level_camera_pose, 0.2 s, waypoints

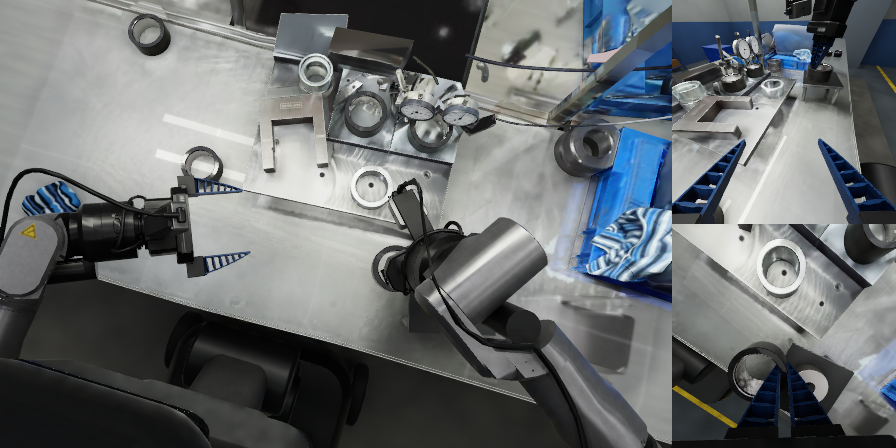R 124 725 41, -7 99 15, 90 0 43, 9. L -163 739 104, 93 34 14, 15 0 -99, 101. Camera 881, 0 99 14, 100 0 0
R531681260493599515590500543009 L459685276593534514515500401101

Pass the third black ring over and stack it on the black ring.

R517682267493598516592500539000
